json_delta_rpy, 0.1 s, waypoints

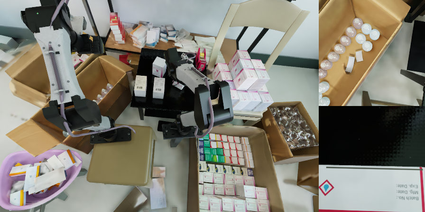R 278 -202 100, 44 -37 -82, -62 -78 2, 59. L 278 222 315, 47 -2 -88, 0 -100 2, 94. Camera -202 -8 790, 41 -8 -91, -9 -99 4

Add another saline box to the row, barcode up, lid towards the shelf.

{"right": {"position": {"x": 3.4, "y": -1.6, "z": 0.5}, "rotation": {"roll": -1.2, "pitch": -2.4, "yaw": -1.5}, "grip": 0.19}, "left": {"position": {"x": 0.0, "y": -0.1, "z": 0.1}}}
